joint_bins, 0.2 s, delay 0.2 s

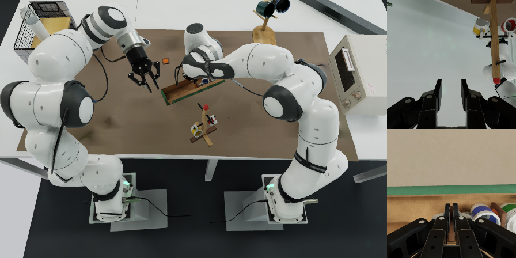R joints 28 30 12 -93 -8 123 19, 526 23 51, -1 1 -100, 43 -90 -1, 7. L joints 0 2 -12 -111 -40 62 -41, 322 185 285, -78 -47 -42, 51 -86 0, 29. Camera -203 21 1079, 40 0 -92, 1 -100 0

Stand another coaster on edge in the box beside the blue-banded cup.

128 127 128 126 128 130 128 0 128 128 128 128 128 128 128 84
